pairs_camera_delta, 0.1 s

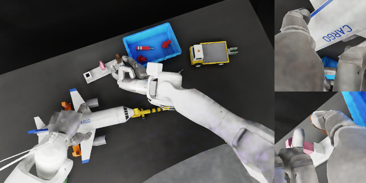R -64 -114 942, -42 -86 30, 90 -42 8, 21, tips -41 -84 194, -37 -110 193, -19 -80 96, 0 -82 92, 20 -87 81. L -180 106 879, 13 18 98, -21 -96 20, 73, tips -53 61 200, -52 145 200, -17 78 100, 1 80 93, 21 83 84. Camera 998, 0 -20 -98

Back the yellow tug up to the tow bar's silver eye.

R: position x=+0 y=-3 z=-3 rotation rx=+2.3 ry=+1.5 rz=-1.4 grip=+2 thumb thumb_x=+0 thumb_y=-1 thumb_z=+0 index index_x=+0 index_y=+1 index_z=+0 little little_x=+0 little_y=+0 little_z=+0 | L: position x=+0 y=+0 z=+0 rotation rx=+0.0 ry=+0.1 rz=+0.0 grip=+3 thumb thumb_x=+0 thumb_y=+1 thumb_z=+0 index index_x=+0 index_y=+0 index_z=+0 middle middle_x=+0 middle_y=+0 middle_z=+0
